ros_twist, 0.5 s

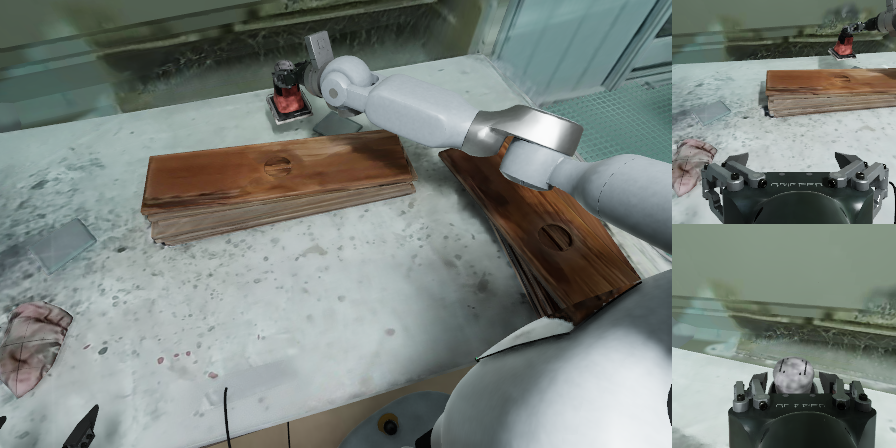R 882 -107 248, 91 5 -41, 5 -100 0, 63. L 304 451 336, 75 -33 -58, -40 -92 1, 102. Camera 88 196 809, 49 -27 -83, -50 -87 -1

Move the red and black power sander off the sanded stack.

right_twist: {linear: {x: -0.001, y: -0.001, z: -0.123}, angular: {x: 0.00, y: 0.00, z: 0.00}}
right_gripper: {position: 0.022}
left_twist: {linear: {x: 0.000, y: 0.000, z: 0.000}, angular: {x: 0.00, y: 0.00, z: 0.00}}
left_gripper: {position: 0.102}
